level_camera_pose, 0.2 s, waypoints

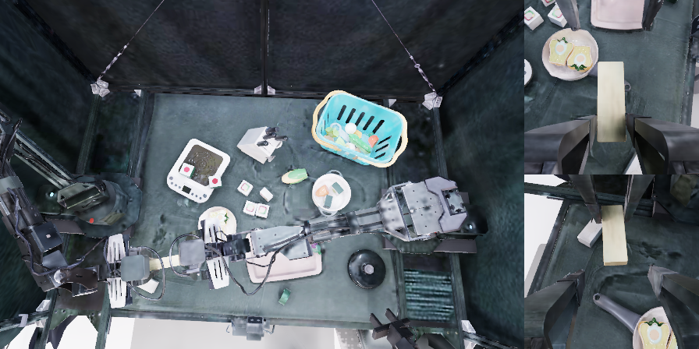R -183 728 3, -81 57 -15, -18 -1 98, 52. L -270 754 -12, 52 85 10, 17 1 -99, 26. Camera 935, 0 96 28, 100 0 0
R454682251419557485482499598052 L433688247552585510517501401026

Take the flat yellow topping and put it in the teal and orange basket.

R449687250423562486482500598052 L433688247552585510517501401000
